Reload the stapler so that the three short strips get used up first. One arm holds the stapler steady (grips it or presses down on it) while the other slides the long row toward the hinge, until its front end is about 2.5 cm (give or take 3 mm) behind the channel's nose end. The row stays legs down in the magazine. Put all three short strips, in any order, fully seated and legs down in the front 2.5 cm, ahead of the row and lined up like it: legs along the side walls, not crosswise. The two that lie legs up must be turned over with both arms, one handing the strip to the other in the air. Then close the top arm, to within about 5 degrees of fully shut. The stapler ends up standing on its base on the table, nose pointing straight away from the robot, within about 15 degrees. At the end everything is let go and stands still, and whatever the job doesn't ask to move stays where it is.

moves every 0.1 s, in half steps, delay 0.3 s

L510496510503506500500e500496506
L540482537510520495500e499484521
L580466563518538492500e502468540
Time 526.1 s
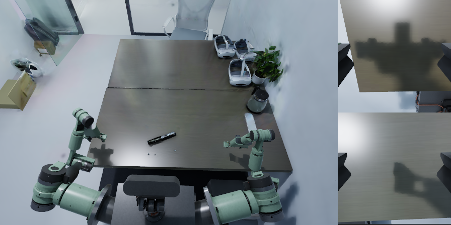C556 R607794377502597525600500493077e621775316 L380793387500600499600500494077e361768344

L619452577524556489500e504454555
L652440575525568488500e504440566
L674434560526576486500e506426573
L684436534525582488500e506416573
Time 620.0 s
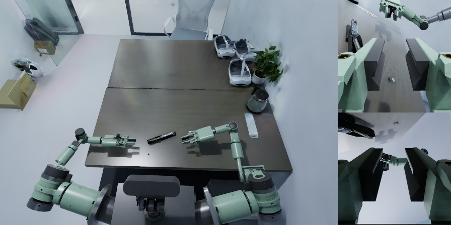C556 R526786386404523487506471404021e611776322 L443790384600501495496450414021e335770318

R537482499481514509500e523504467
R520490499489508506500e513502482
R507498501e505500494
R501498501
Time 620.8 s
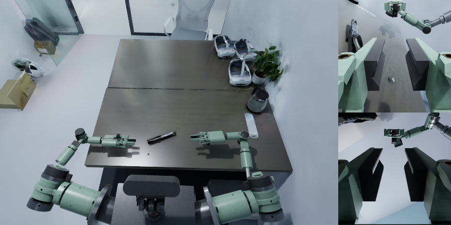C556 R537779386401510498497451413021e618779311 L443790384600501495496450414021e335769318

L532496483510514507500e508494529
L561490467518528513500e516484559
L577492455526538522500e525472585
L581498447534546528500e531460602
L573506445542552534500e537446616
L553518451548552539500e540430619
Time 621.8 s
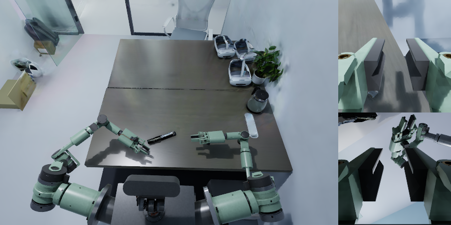C556 R537779386401510498497451413021e618779311 L466792366578544455460479411021e346755350

L469518542548530534500e535408565
L471510546541522527500e527422547
L476504541530516520500e521440533
L485498525517510511500e511466518
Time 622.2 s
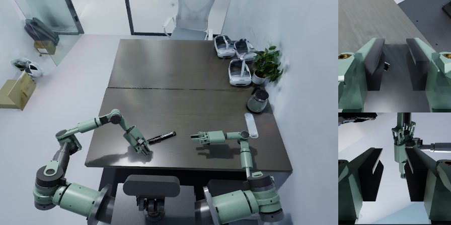C556 R537779386401510498497451413021e618779311 L462799370543583464436499423021e355734370

L493498510506504503500e503486506
hold
hold
hold
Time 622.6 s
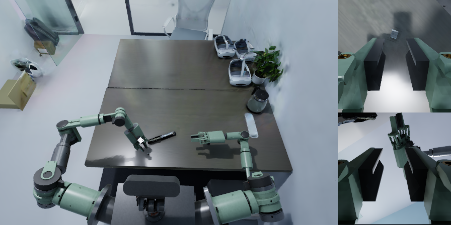C556 R537779386401510498497451413021e618779311 L458800376532591474430504428021e358725376

hold
L506506497504504504500e516494506
L516520485512514514500e549480521
L523532481522524523500e588462532
L524536486531532529500e612448535
L517532499535534530500e619440528
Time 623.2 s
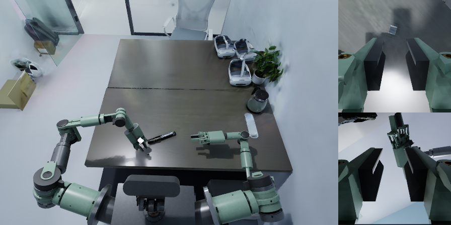C556 R537779386401510498497451413021e618779311 L458801376528593475428503430021e361723377

L510520510534528526500e604446517
L507508510520518516500e567464507
L502502507507508507500e526486502
hold
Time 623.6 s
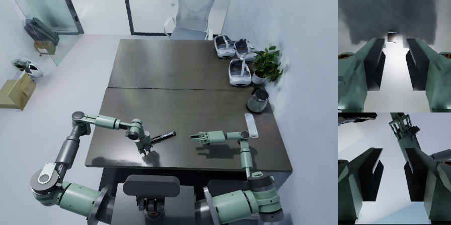C556 R537779386401510498497451413021e618779311 L462809374505600493415500448021e381713383

hold
hold
hold
L500502500
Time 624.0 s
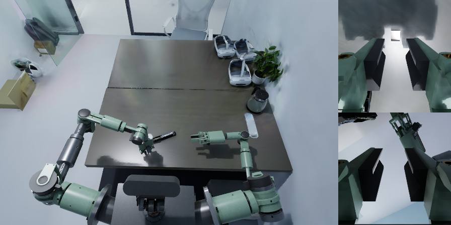C556 R537779386401510498497451413021e618779311 L463809374499600499412499453021e389709384

L500506500
L500506500
L500506500
L500504500
L500504500
L501506499
L500506500
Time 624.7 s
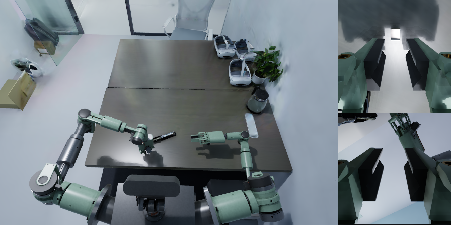C556 R537779386401510498497451413021e618779311 L463810375499600500412499453021e389710384

L500504500
L500504500
L500506500
L500506500
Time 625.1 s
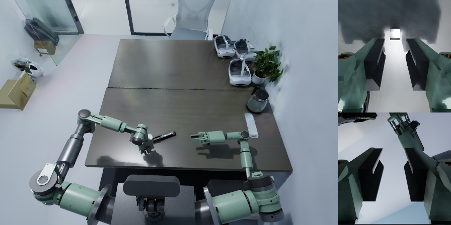C556 R537779386401510498497451413021e618779311 L462811375499600500412499453021e389710384

L500504500
hold
hold
hold
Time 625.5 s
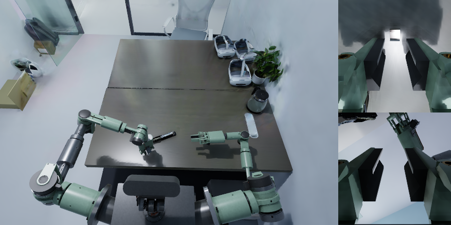C556 R537779386401510498497451413021e618779311 L462812375499600500412499453021e389711383

hold
L501504499
L501504499
L499504499
L501504499
L501504499
L501504499
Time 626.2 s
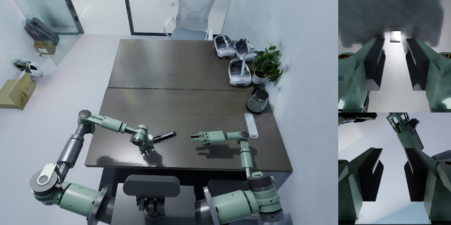C556 R537779386401510498497451413021e618779311 L463813375499600500412499453021e389711383

L500504500
L500504500
L501504499
hold
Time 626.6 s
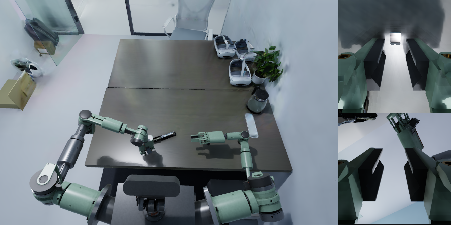C556 R537779386401510498497451413021e618779311 L463813374499600500412499453021e389712383

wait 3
L500500500
L500498500
L500498500501498499495
L500500500500498500495
L500500500500500500493
L499500499500500500493
L499502499500500500494
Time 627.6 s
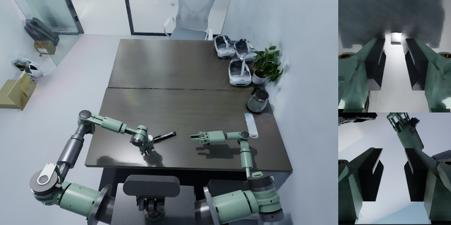C556 R537779386401510498497451413021e618779311 L463813374499600500412500453018e389712383

L499502499500500500495
L500500500500500500495
L500500500500500500495
L499500499500500500495
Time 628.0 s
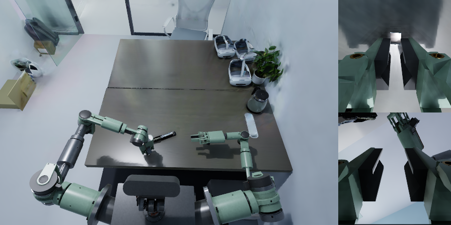C556 R537779386401510498497451413021e618779311 L463813375500600501412500452010e389712383

L499500499500500500495
L500500500500500500495
L501500499500500500507
hold
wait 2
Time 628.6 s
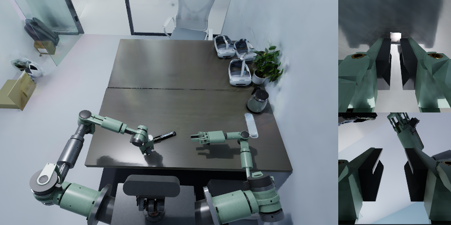C556 R537779386401510498497451413021e618779311 L463813375500600501412500453008e389712383

L499488499
L497476500
L500472500
L501478501
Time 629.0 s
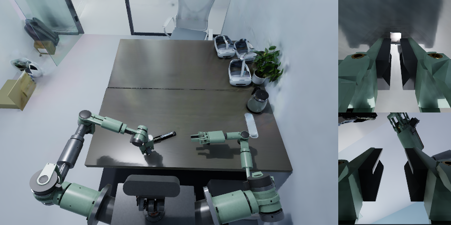C556 R537779386401510498497451413021e618779311 L463813374500600500412500453008e389712383

L501480501
L500474500
L501470501
L500476503
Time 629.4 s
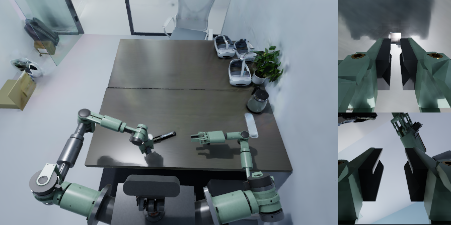C556 R537779386401510498497451413021e618779311 L463808374499600500412499453008e389709384

L500488500
hold
hold
hold
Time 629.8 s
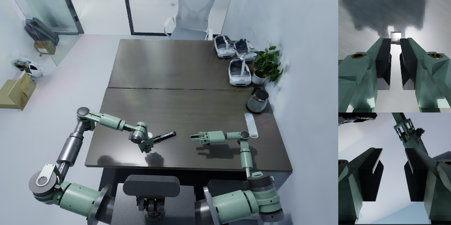C556 R537779386401510498497451413021e618779311 L463804374499600500412499453008e389706384

L507500493497500497500e497506500
L524506471487496491500e493526496
L544508443474490484500e486550492
L563506420462486476500e480572484
L580494408453480468500e471592476
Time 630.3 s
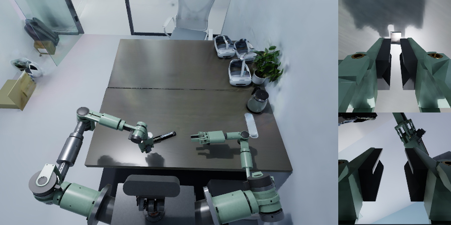C556 R537779386401510498497451413021e618779311 L465803372501600498412500452008e388708384

L590480406448474462500e463608463
L596462417440468458500e458618451
L593446441436462454500e455622437
L580436476436456454500e450622421
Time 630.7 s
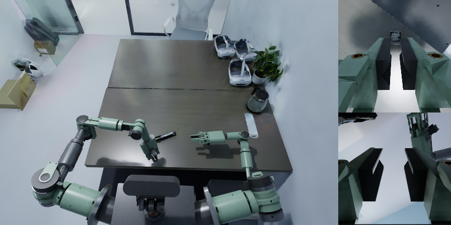C556 R537779386401510498497451413021e618779311 L479802356523593470419502441008e383724379

L560434515436450457500e448618409
L535440554438446459500e448608400
L506456585442442460500e448596392
L480478604446442467500e450582389
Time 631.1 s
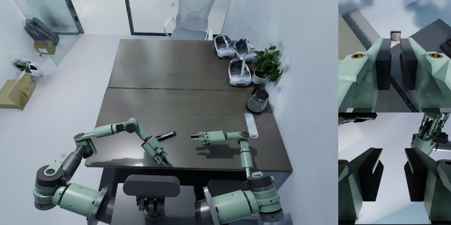C556 R537779386401510498497451413021e618779311 L498790347563557448440493420008e373749365

L455498611451444474500e458568393
L439514604460448479500e462552402
L435526587468456484500e468538416
L443530562477468490500e479526437
